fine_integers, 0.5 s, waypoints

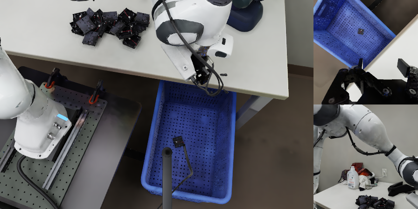R 278 -472 124, -1 3 -100, 67 74 1, 78. Camera -152 -481 831, 37 12 -92, 30 -95 0
27813,-47218,12383,-11282,-29099,-339,7786

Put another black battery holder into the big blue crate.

51319,-27887,10716,-25,-30244,-1547,7760
